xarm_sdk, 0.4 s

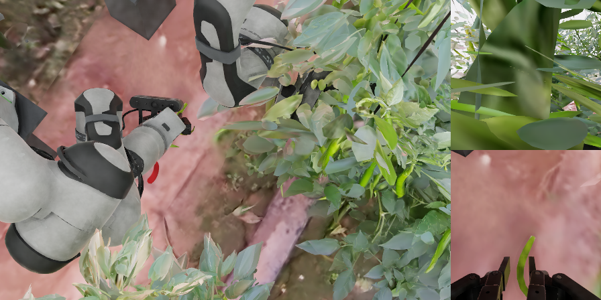R 216 38 31, -14 56 -82, 89 43 14, 27. L 662 146 490, 99 4 11, 8 -91 -41, 9. Camera 566 -231 1431, -13 19 -97, 82 57 0
right.set_servo_cartesian([215.8, 37.6, 31.2, 170.4, -33.9, 121.0])
right.set_gripper_position(258)
left.set_servo_cartesian([661.7, 145.9, 490.0, -75.1, -64.9, -101.1])
left.set_gripper_position(87)

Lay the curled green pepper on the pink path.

right.set_servo_cartesian([216.5, 36.2, 40.8, 170.5, -33.8, 121.1])
left.set_servo_cartesian([666.5, 151.2, 490.2, -78.3, -65.5, -98.8])
left.set_gripper_position(2)
